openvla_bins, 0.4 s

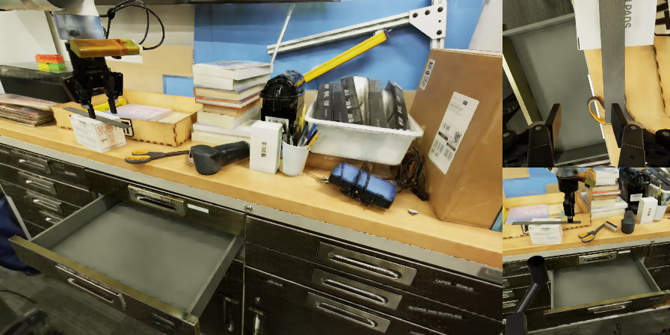R -391 -146 653, -2 88 48, 58 -39 72, 52. Camera 329, 3 -88 -47

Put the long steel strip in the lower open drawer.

128 127 133 128 128 128 150
